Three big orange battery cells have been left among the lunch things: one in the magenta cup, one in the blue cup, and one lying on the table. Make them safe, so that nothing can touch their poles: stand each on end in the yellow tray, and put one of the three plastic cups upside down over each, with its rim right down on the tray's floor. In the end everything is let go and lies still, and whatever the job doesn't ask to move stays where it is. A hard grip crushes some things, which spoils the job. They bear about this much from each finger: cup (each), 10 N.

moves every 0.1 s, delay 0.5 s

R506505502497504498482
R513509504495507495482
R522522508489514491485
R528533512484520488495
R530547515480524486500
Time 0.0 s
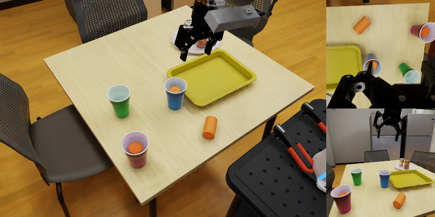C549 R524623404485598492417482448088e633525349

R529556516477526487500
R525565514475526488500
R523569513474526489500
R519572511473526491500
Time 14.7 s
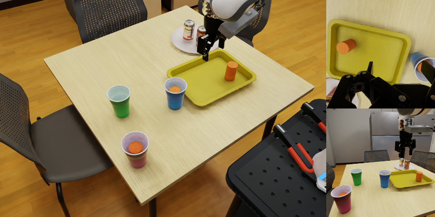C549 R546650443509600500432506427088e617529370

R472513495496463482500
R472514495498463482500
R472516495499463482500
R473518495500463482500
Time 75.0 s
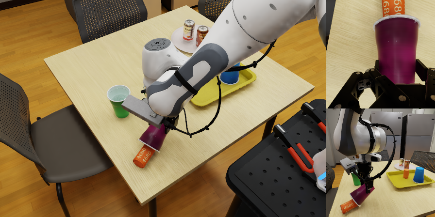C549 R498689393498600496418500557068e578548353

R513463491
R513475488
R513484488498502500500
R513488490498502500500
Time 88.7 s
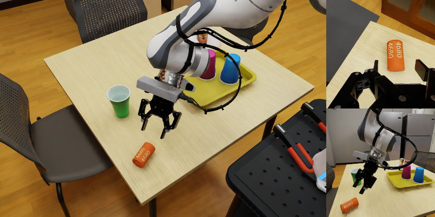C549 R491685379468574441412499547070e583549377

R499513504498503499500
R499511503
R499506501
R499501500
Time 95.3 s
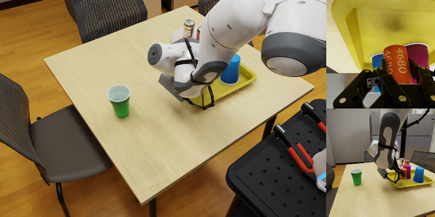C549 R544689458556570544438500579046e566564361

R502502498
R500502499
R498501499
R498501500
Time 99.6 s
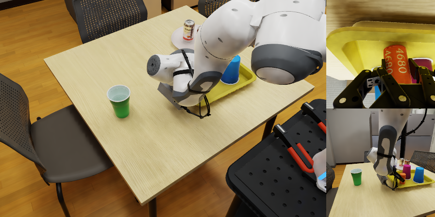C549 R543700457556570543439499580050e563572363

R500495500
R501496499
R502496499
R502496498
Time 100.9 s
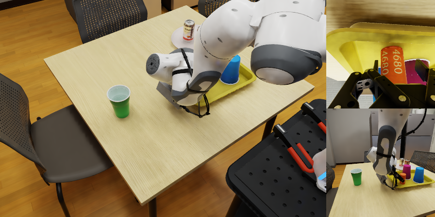C549 R541699457555571543439500579072e563570363

R463483481476506532500
R463491481476505533500
R460497479477505534500
R457500477478505534500
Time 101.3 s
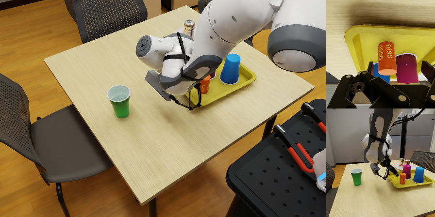C549 R529685450547581537440499580088e569561362

R455504477479505534500
R455507477480505533500
R455511478480505533500
R456514478481506533500
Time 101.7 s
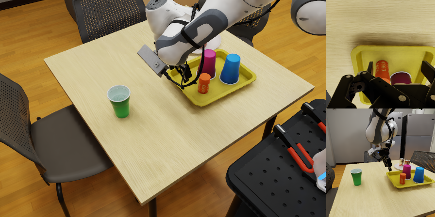C549 R516677446517598512445500584088e580550371

R456518480481506533500
R456524482481506533500
R457530484481506533500
R455533487481506534500
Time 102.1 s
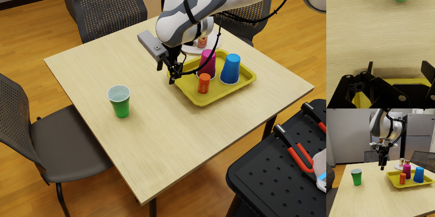C549 R500676441479597489449499586088e586548380

R455537489482506533500
R454539489482505531500
R459540491485504525500
R463540492488504520500
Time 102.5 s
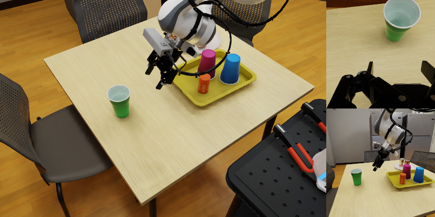C549 R487676434445579473454498589088e590552391

R472531494491503513500
R480522495493502507500
R487515496495501503500
R492510496495501501500
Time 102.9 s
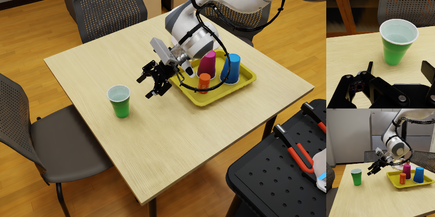C549 R477683431421551466459497591088e592564405

R495510495495501500500
R497512493495501499500
R498513493495501499500
R498510495496501499500
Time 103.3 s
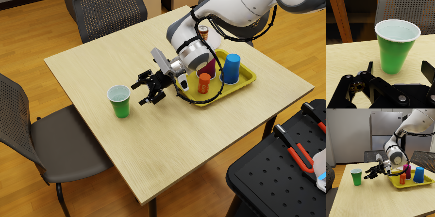C549 R471689430414538465461497592088e591576412

R498506498
hold
R499498501
R500497500
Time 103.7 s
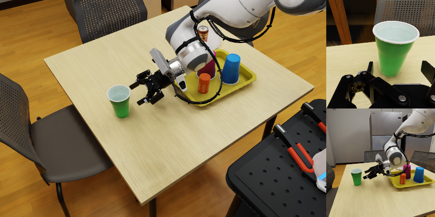C549 R469690430414536465461497592088e591577413

R500498499
R501499498
R502499498
R502500499
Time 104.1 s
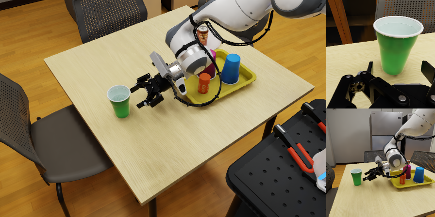C549 R469692429413535464462500593088e590580413

R502500499
R502500500
R502500500
R494506496
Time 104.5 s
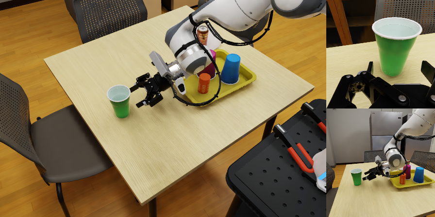C549 R468692429413535464462501593088e590580413

R485512493
R473520489
R463529488
R464531491
R468531495
R479524502
R488517507
R494511510500502500481
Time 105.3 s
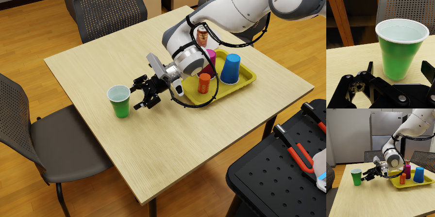C549 R465693426414535463461500592088e588581412

R496508510501502500481
R497508508501502500484
R497508505500501500494
R498508503
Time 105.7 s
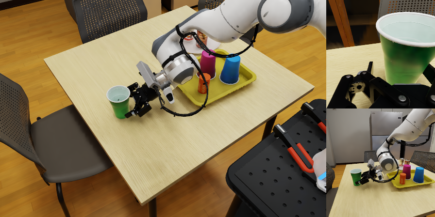C549 R457698421415536462460501592088e582588410

R498507502
R498504501
hold
hold
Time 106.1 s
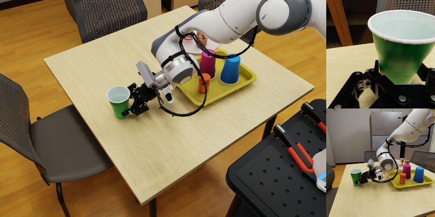C549 R456699423414536463461500592068e582589410

hold
R501499499
R502490499
R502481499
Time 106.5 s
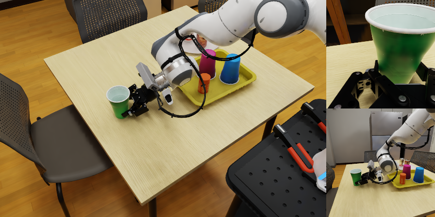C549 R456701424414535464462501592069e581592410

R512471503501495498500
R522462506502491496500
R548466514504483492500
R571472521506478488500
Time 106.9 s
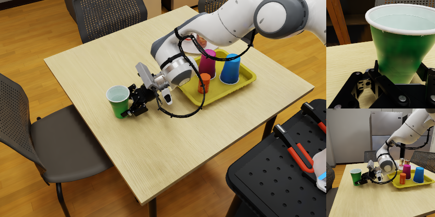C549 R455701424414535464462500592069e581592410

R589482526508475484500
R598488527510475482500
R595494523513475480500
R590497518516475479500
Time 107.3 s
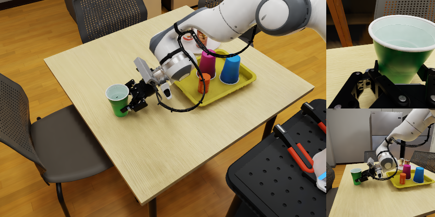C549 R456696426416538461458499591069e582588410

R568501508519480476500
R549504498522484475500
R527508487526490474500
R515511482529495474500
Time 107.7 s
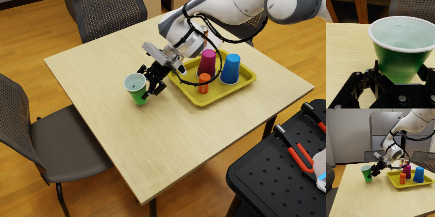C549 R477692438434555449437497578069e587579410

R508516477529497475500
R506519474528498476500
R506520474519499483500
R505520475511500489500
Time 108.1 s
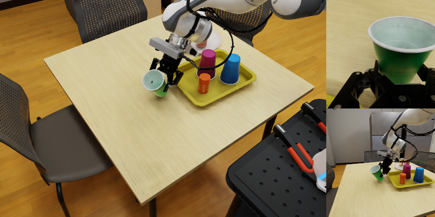C549 R495694446460579453423499564069e586571405

R510516486504500494519
R516515495501500496519
R519512500497500499516
R518506500495499501507
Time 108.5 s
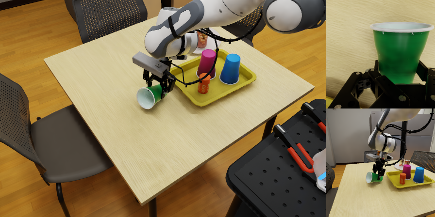C549 R492699440483596480421499561069e576567390

R514492497485499509500
R509481492475498516500
R508472489470498520500
R507465490469497522500
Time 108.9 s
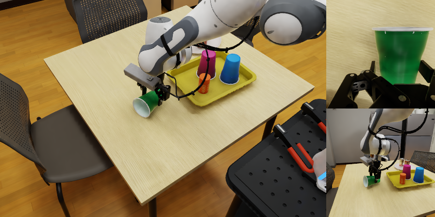C549 R489701435487598487421498561085e572568384

R504467490474497520500
R501472488479496517500
R500482486486496512500
R499489485491496508500
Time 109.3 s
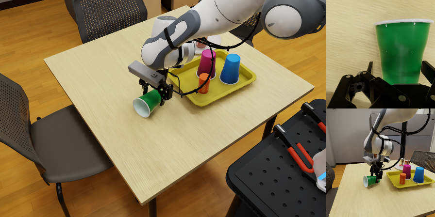C549 R490701435480595476422499563088e575568389

R499493486494497505500
R499495487495497504500
R501495489496497504500
R502496491496498504500
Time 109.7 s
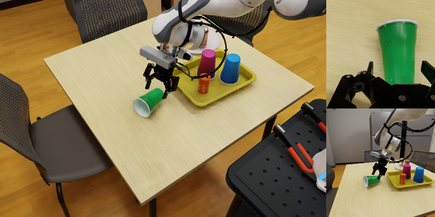C549 R492694436465583456422501563088e583567400

R503497494496498503500
R504498496497499502500
R504499498
R502500498
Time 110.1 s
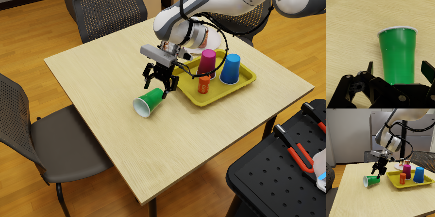C549 R491692434463581454422500562088e585567401

R502501498
R501501497
hold
hold
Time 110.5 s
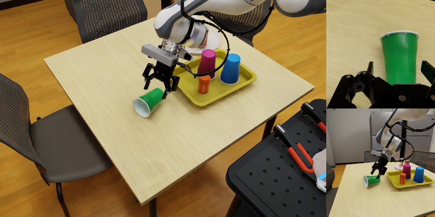C549 R491691433462578450421500561088e585567401

hold
hold
hold
hold
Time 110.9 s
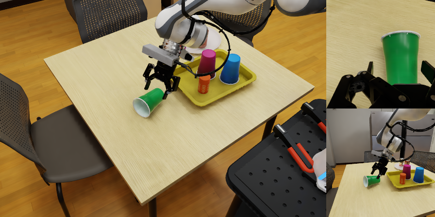C549 R491691432462577449420500561088e586567402

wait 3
R495496506501501499479
R490492510501501499479
R490496510501501499482
R491502509500501499492
R494510506
R495517504
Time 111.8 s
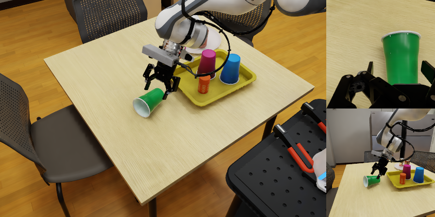C549 R491691432462577449420500561086e586567402

R495521505
R495523505
R494523506
R493522506
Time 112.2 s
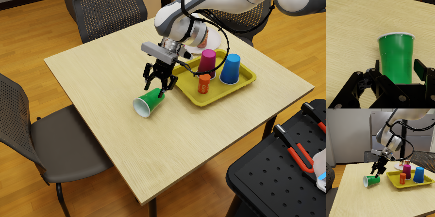C549 R490690434461577450421499561067e586567402

R492520506
R492518506
R492514506
R492511506
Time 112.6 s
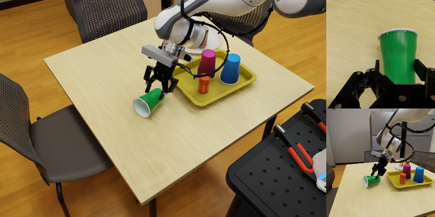C549 R490693433461577450421500561067e585568403

R492509505
R492508505
R493507505
R493507505
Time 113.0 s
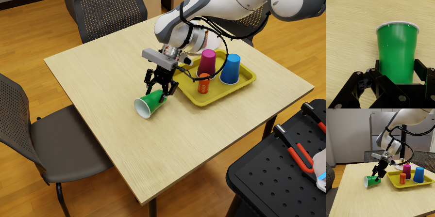C549 R490697433461578450421501562067e584571403

R494507504
R496506503
R498504501
R501503500
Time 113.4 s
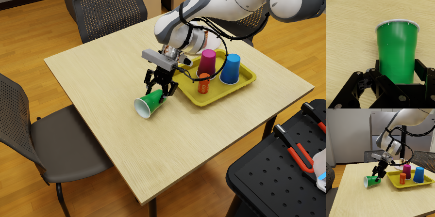C549 R490698434461577450422501562067e584572404

R502502499
R503502499
R503502499
R503501499
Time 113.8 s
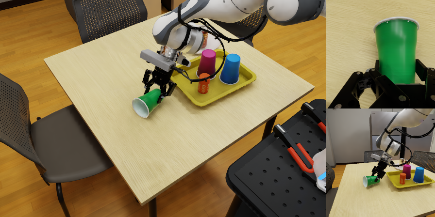C549 R488699435461577450421500562067e583574404

R503501499
R503501499
R503501499
R503501499
R503501499
R502501499
R502500500
hold
R501503500
R501505500
R501505500
